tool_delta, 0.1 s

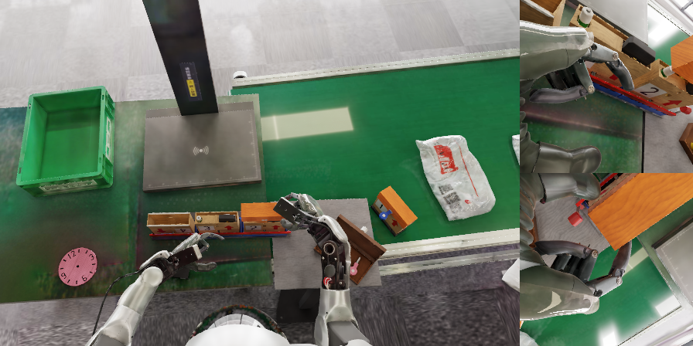R 69 1113 400, -72 70 1, -1 -3 100, 45, tips 23 108 121, 23 162 124, 2 108 56, -15 114 66, -36 110 60. L -149 1170 281, 89 37 -25, -30 9 -95, 68, tips 22 -102 129, 23 -182 126, 2 -109 60, -15 -115 69, -37 -114 64. Camera 1300, -1 90 43, 100 1 0

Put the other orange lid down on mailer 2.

R493496505498502498455t500500500i500500500 L500500500500500500504t500500500i500501500m500500500
